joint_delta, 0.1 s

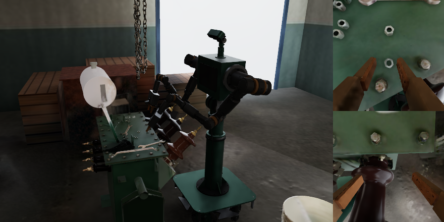R joints 113 -83 72 120 9 -124 -155, 359 -436 43, 28 -1 -96, -4 -100 0, 72. L joints -100 -129 148 -73 28 82 -30, 475 -99 33, 48 -27 -84, -49 -87 0, 28. Camera 986 1678 838, -32 -88 -34, -94 34 0

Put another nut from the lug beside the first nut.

R502502503500502499498500 L388491377542381528666501
